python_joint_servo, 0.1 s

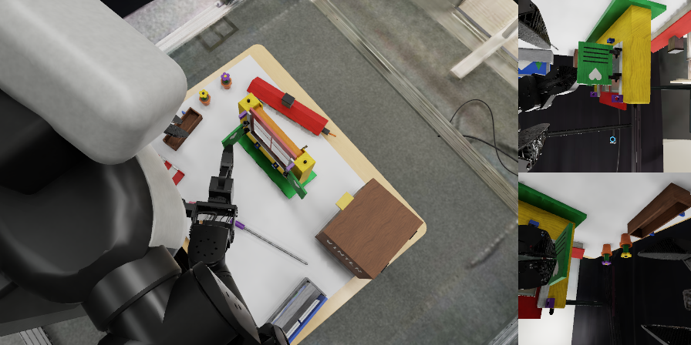R joints -5 -34 83 -98 67 32 -11, 257 65 139, 67 66 -34, 24 24 94, 0. L joints 26 42 -18 -78 84 31 -63, 196 165 169, 49 -87 -1, 0 -1 100, 92. Camera 117 -236 1142, 15 19 -97, 78 -62 0
right.servo_j([-0.095, -0.589, 1.447, -1.707, 1.171, 0.560, -0.189])
right.gripper.move(0.000)
left.servo_j([0.447, 0.729, -0.313, -1.369, 1.457, 0.538, -1.094])
left.gripper.move(0.092)

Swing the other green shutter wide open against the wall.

right.servo_j([-0.099, -0.540, 1.452, -1.677, 1.183, 0.573, -0.170])
